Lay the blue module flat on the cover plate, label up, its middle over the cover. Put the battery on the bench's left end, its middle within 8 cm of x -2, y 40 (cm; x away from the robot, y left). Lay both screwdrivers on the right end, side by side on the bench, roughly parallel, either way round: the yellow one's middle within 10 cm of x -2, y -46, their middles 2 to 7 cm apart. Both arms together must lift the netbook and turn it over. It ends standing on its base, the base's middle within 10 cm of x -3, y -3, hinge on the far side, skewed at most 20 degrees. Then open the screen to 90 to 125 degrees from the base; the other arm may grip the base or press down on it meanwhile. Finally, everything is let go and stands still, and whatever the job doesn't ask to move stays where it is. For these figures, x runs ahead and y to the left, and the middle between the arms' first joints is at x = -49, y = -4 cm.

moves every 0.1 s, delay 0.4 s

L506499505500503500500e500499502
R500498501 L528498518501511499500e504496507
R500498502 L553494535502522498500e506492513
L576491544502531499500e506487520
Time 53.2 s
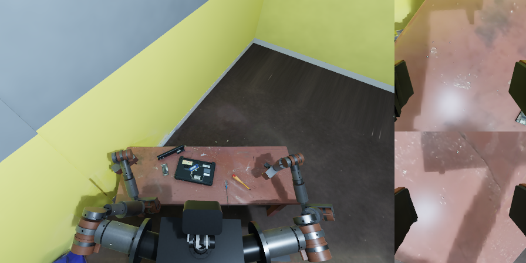C556 R616824395498597524578487562072e652797325 L391821402499596528576483562072e422802333

L596487545502537500500e508483524
L611486536502542501500e510479528
L617488523501544503500e511475529
L615493506499545505500e512472529
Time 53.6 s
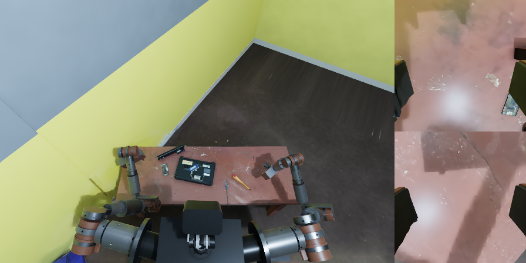C556 R616824395498597524578487562072e652797325 L411819415508595529591481536072e423798338

L605499491498543508500e513470528
L587507480497539510500e513469525
L567513475496534511500e513469522
L546516475496528512500e513470519
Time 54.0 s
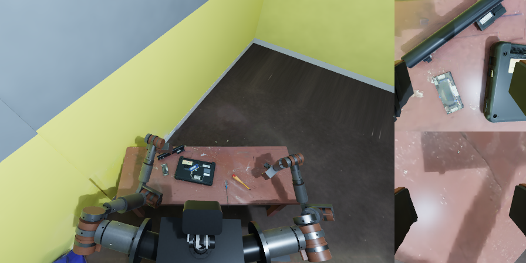C556 R616824395498597524578487562072e652797325 L460815426521596520595485471072e426789350

L528517478496522512500e512473516
L516515483496516510500e510477512
L508511489497511508500e508482508
L504505494498506505500e506489504
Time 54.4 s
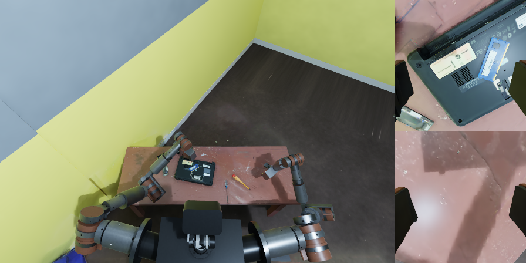C556 R616824395498597524578487562072e652797325 L489821416511599505569496428072e431777360

L503500496e503496501
L503499497
L503499498
L503499498
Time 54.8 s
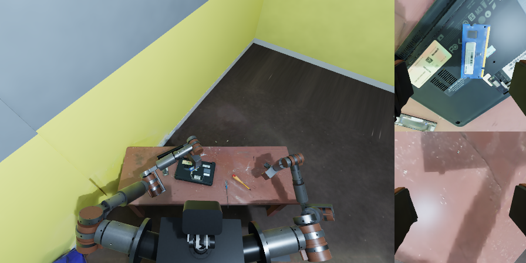C556 R616824395498597524578487562072e652797325 L493826411499600500556500417072e434769364

L503499498
L502499499
hold
hold
hold
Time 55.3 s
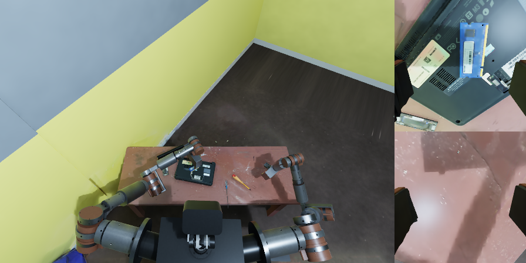C556 R616824395498597524578487562072e652797325 L493826411499600500555500417072e434768364

hold
R491505499498500501500e493502503
R465515496493500502500e473506512
R435522493488498503500e450508523
R415519490486495501500e435505530
R411510487488492498500e431498531
R424501489492491496500e441493526
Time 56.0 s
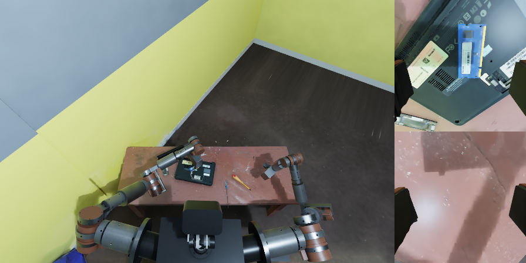C556 R610827394497598519578491562072e645798328 L494826411499600500555500416072e434768364

R451497493496494496500e461492517
R480497497e485497506
R496499499
hold
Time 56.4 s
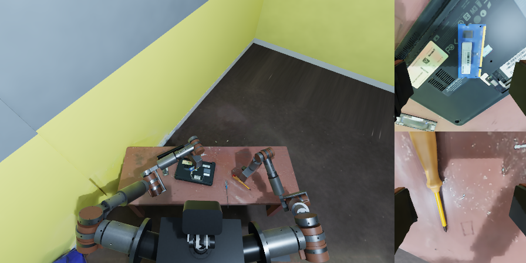C556 R575833390498600500571501570072e624799338 L494826411499600500555500416072e434768364

hold
hold
R500505502500499500495 L501504498501500500495
R500510503500498500495 L502509497500500500495
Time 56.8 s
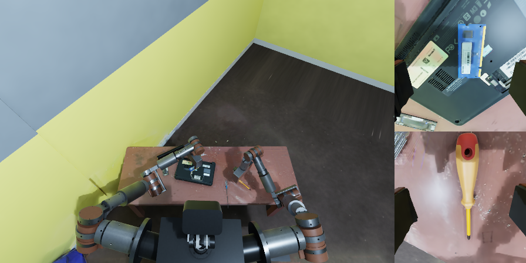C556 R570832389500600499570501572072e617798341 L494826411499600500555500416072e434768364

R501511502500498500492 L502511496500500500492
R501510502500498500492 L502510496500500500492e492499505
R501511502500498500492 L502511496500501500492e491496508
R501511502500499500492 L499510499500501501492
R501511501500499500492 L500510498500500500492
R500511501500499500492 L501510498500500500492
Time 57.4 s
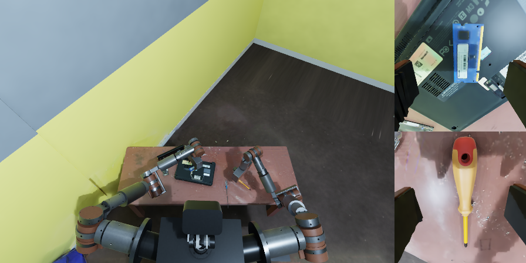C556 R570836391500600500568500574062e617798340 L496830408501600499554499416061e434769364

R500511500500499500493 L500511499e496498503
R500510500e504500499 L500511499e495497504
R500509499 L499509500
R501509500 L499508500
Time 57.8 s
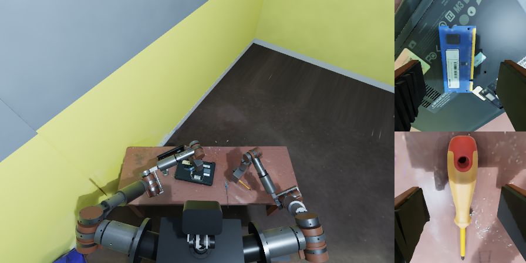C556 R571841391500600500566500575051e618799339 L496834408500600500554500416049e432769365

R501505500499500500495 L500505500500500500495
R500501499499500500495 L500501500500500500495
R500500500500500500492 L500500500500500500492
R500500500500500500492 L500501499500500500492
